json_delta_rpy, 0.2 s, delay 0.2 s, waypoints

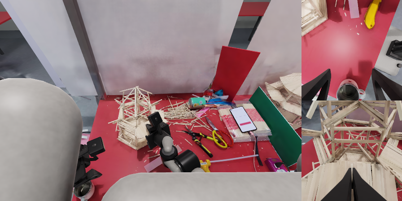R 432 73 175, 77 52 -36, 57 -82 2, 2. L 253 245 200, 22 -45 -86, -91 -42 -1, 57. Base. Camera 63 62 720, 70 0 -72, 0 -100 0

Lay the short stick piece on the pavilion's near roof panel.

{"right": {"position": {"x": 1.1, "y": 3.7, "z": -3.4}, "rotation": {"roll": 0.5, "pitch": -0.6, "yaw": 0.0}, "grip": 0.00}, "left": {"position": {"x": 0.8, "y": 0.3, "z": 0.3}, "rotation": {"roll": 0.2, "pitch": -0.2, "yaw": -0.1}}}
